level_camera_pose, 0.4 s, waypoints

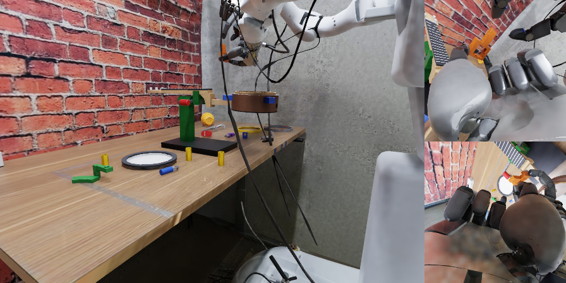R 58 -179 907, -45 81 38, 66 2 75, 34, tips -65 -142 229, -63 -186 229, -30 -140 134, -6 -137 139, 10 -146 127. L 47 -106 917, -74 -10 67, 67 2 74, 33, tips -61 149 218, -60 194 219, -28 153 120, -7 157 116, 12 161 110. Camera 242, 0 22 98, 100 0 0
R515455477455581538566502575034t500500500i500500500m500500500r500500500l500500500 L512474479426490567567502574033t500500500i500500500m500500500r500500500l500500500

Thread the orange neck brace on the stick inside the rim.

R511464481454581535567505574034 L512474479426490567567502574000
